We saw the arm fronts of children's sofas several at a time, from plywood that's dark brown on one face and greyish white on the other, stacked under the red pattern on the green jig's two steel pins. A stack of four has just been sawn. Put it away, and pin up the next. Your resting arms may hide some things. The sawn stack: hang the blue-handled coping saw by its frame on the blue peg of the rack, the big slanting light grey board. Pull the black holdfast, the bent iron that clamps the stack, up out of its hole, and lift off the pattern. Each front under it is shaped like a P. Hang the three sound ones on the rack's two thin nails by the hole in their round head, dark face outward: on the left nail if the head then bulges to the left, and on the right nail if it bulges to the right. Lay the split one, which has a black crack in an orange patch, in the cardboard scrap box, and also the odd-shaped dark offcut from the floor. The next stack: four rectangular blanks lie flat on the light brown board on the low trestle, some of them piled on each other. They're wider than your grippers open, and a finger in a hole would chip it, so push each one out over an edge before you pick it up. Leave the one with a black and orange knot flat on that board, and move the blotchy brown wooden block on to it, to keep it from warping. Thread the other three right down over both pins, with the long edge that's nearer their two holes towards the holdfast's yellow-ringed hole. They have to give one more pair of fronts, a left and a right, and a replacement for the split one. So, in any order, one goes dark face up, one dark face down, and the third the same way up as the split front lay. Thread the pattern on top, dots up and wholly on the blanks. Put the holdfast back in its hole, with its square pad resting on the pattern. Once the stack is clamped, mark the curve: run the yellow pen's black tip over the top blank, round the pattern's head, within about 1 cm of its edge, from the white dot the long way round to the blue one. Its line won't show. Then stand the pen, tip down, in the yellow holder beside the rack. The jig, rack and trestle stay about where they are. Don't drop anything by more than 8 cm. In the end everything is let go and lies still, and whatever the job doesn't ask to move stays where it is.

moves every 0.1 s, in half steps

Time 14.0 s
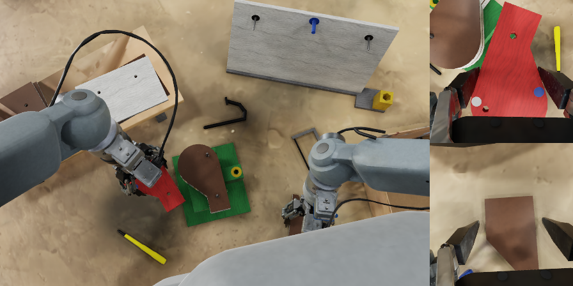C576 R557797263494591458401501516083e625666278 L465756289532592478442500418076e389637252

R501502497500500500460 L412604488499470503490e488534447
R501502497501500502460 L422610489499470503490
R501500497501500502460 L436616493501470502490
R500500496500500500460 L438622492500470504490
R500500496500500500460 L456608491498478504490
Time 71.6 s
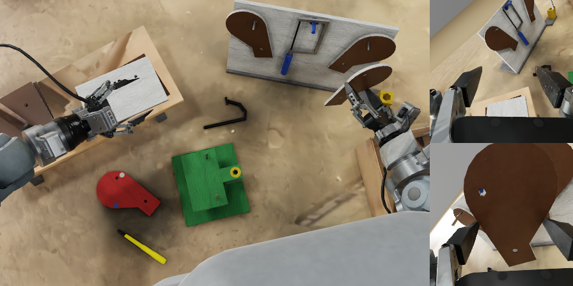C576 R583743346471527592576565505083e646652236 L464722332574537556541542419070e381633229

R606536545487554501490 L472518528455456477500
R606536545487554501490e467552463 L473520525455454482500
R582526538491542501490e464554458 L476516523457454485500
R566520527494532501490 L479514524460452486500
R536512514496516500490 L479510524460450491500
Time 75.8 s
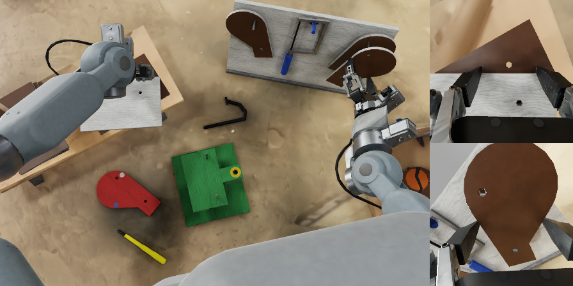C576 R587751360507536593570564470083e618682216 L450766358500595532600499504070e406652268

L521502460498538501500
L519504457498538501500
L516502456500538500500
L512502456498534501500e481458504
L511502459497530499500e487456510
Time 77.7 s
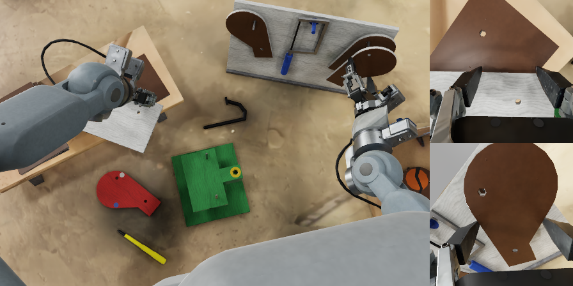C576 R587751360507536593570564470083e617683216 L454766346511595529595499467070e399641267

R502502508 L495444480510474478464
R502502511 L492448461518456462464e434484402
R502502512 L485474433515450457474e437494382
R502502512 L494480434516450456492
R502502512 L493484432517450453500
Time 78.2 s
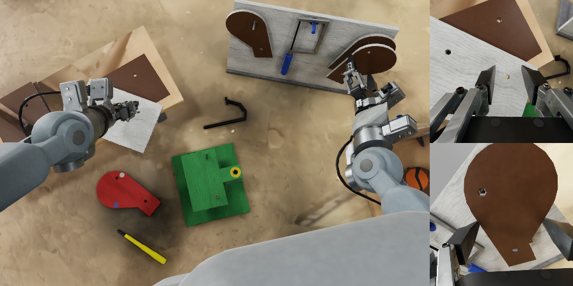C576 R587751362507536593570564470083e616683217 L450755336526582551594467506035e386639242

R502502512 L491484432517450453500
R502502508 L487484434516448456500
R501500506 L490484434516450456500
R502498503 L490486434516450456500
L485488433515448457500
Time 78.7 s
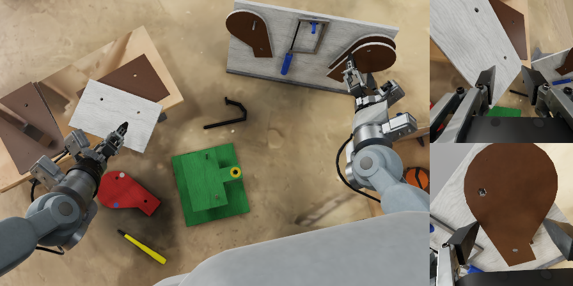C576 R588752363507536593570564470083e616684218 L446750320525560576561429535035e382641221

L487492436515450457500e507528440
L486494439516450456500e514540444
L485512453516448456500
L489530465516448456500
L492534482513460467500
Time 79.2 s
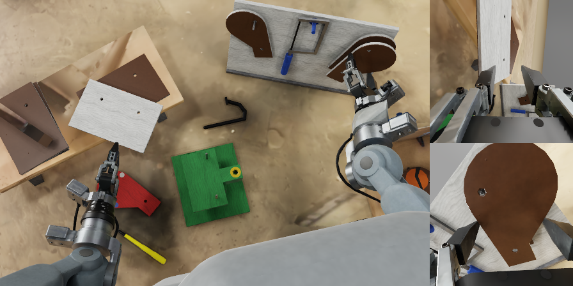C576 R588752363507536593570564470083e616684218 L444752308506540592510408539035e387653210

L492536491508470477500e544568452
L490518503505484488500e528540461
L491506501501494497500
L490498506
L493498504
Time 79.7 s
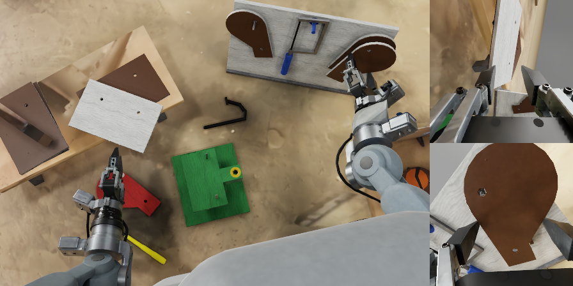C576 R587752363507536593570564470083e616684218 L443756307500538593499407538035e392661205

L496498505
L496496505
L495498503
L497498502
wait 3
R504504516 L502514503516500500500
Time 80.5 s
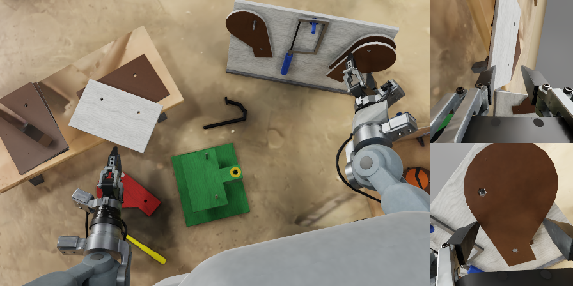C576 R588752363507536593570564470083e616684218 L443755308500534594499406534035e394663205

R506506531 L503530505534502499500
R506504522 L502560499544502500500e599610476
R501502506 L492568502550500503500e636628484
R502502499500502500518 L482562513532496503500
R502502499500502500518 L477546529513496506500
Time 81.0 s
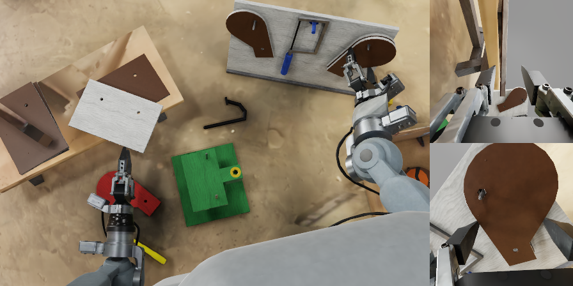C576 R589752367507536593570564470089e615685221 L445765312502500600498400500035e416685204

R502502499500502500516 L484512544507498505500
R492510493498498501506 L497504543e521516509
R492510493 L500502523500500500465e513508495
R494508494 L496502505499498498465
R497506495 L501504495497500499477
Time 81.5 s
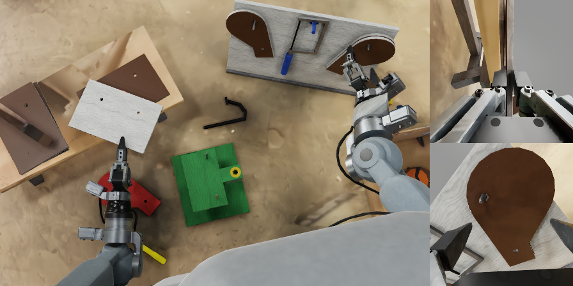C576 R589752367507536593570564470100e615685221 L444766319501498600499400498008e420688207

R498504497 L502500496500500500492
L502500499500500500492
L502500499500500500492
R497490471
R495478443
R495470431
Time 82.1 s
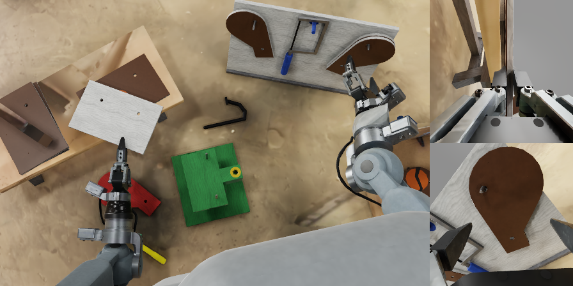C576 R588751359507537593570564469100e616683216 L444766318501498600499400498008e420688207

R495466436
R498476464
R501488490e497496486
R505490504e493504495
R501496502
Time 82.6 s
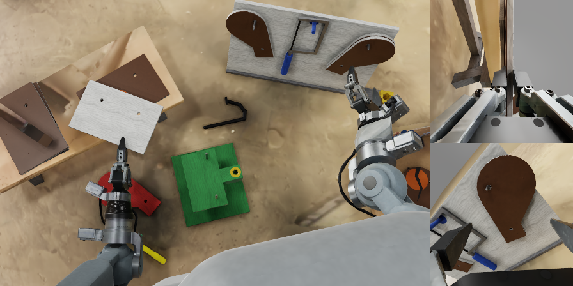C576 R587747353507536593570564469100e618679209 L444766318501498600499400498008e420688207

R501496502
R501496502
R501496502
hold
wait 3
R483494487500486493480 L501478495
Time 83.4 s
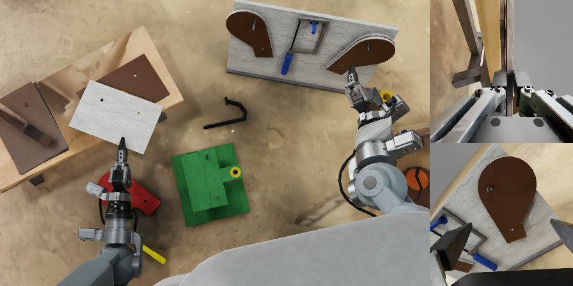C576 R587747353507536593570565470100e618679209 L444766318501498600499400498008e420688207

R464490474500472488480 L500454493
R439488450500454479485 L509434483502512499492
R421482435500438472500 L521424476503522498492
R416484426496434470500 L542446464504544500492e444450486
R417482428498434469500 L563470457506562499492e457462506
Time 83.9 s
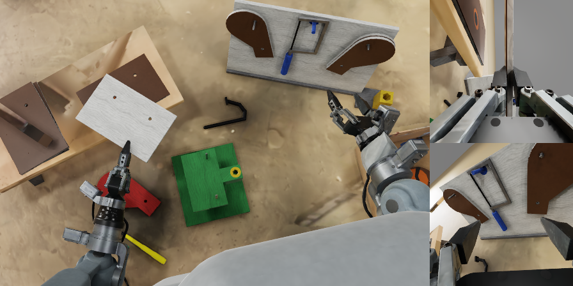C576 R570742339470538587589545511080e636662212 L452751311527495596498400496008e406677203

R414478430499434470500 L552490454503564501492
R415480429499434470500e556428549 L545496458500564504492
R414478430499434470500e546432556 L549496460499566505492
R416476430499434470500 L550496462496566505492
R416474430501434469500 L533496474496550505492
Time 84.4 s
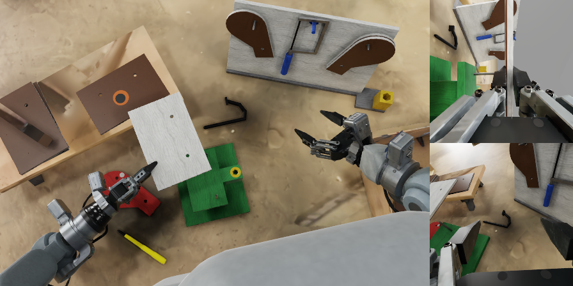C576 R548738320437553557575521563080e649644227 L468750300576497564498400499008e399671212

R416472433504434470500 L521496484496536505492e493492525
R414470434504434470500 L508498491497518502492e499498505
R415470436504436470500 L492498507
R413468437502436471500 L493500504
R413468437502434471500 L495500503
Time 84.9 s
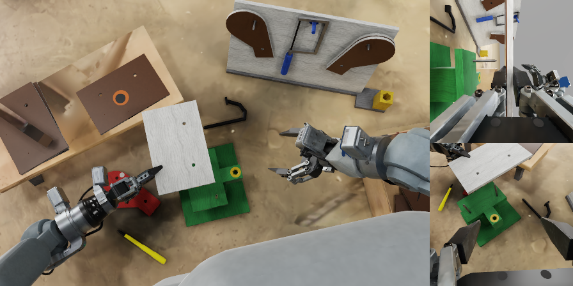C576 R529733301434573516528505596080e650643242 L470749297584500555499400501008e398670215

R426468455504448479500 L496498505
R441472469504464486500 L496498505
R469486486503482494500 L497500502
R486492499
hold
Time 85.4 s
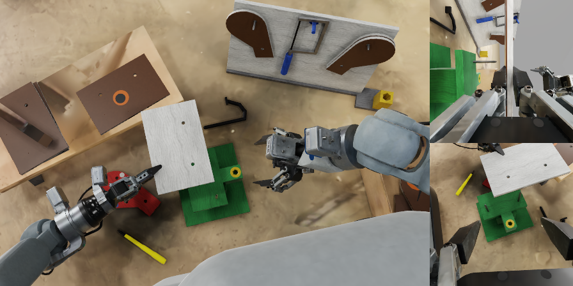C576 R520730295438579504507501600080e645653251 L470749298584500555499400501008e398670215

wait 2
L516500479
L533502458
L543502446
L542502448
L535502457
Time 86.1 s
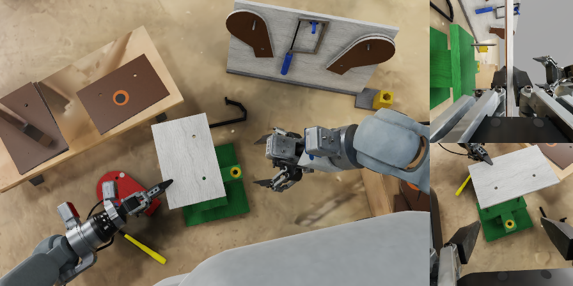C576 R519730295438579504507501600080e645653251 L477750289583500555499400500008e398670210

L531502462
L524500470
L521500472e503502477
L518502478e505504481
L512504484
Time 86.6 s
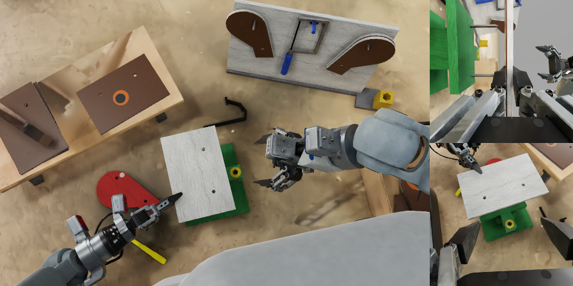C576 R519730295438579504507501600080e645653251 L481751282583500555499400501008e399670206

L511504491
L509506492
L506508494
L504510495
L502506496
